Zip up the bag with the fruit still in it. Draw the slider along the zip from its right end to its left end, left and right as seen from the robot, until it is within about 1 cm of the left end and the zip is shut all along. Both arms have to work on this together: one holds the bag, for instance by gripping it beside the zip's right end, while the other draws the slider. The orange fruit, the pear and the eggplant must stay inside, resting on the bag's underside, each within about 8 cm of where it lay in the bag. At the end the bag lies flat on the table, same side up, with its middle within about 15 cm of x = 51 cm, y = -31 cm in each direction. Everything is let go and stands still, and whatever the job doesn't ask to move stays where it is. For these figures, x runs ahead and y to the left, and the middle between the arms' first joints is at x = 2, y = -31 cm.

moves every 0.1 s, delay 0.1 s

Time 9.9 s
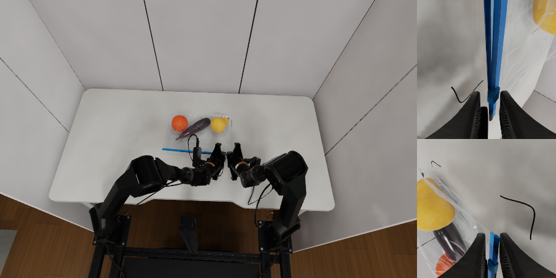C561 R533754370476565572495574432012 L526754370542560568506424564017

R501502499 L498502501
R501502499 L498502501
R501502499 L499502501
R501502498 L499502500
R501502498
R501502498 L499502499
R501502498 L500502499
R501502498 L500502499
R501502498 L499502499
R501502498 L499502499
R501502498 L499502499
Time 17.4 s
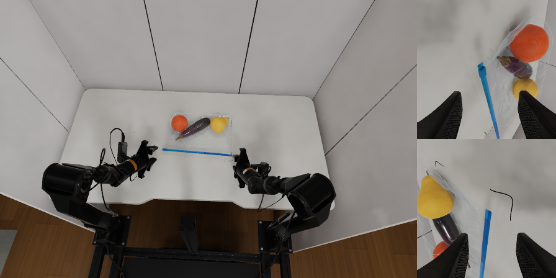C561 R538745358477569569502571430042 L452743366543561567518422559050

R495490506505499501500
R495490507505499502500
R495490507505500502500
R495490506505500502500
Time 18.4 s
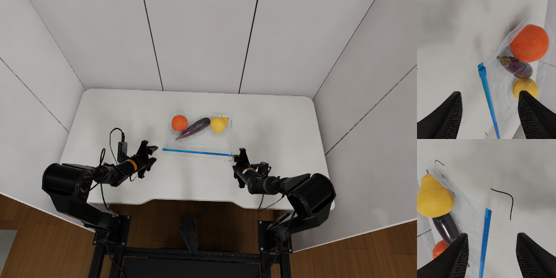C561 R538745358477569569503571430042 L452743366543561567518422559050

R495490506504499502500
R494491506504499502500
R494491506504499502500
R494491506504499502500
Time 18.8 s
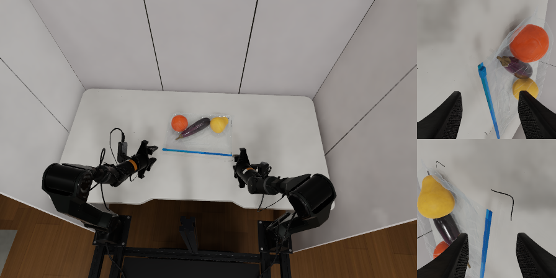C561 R538745359477568569502571430042 L452743366543561567518422559050

R494491506504499501500
R494491506504499501500
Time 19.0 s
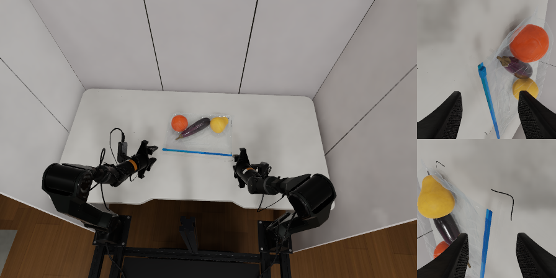C561 R538745359477568569502571430042 L452743366543561567519422559050

done
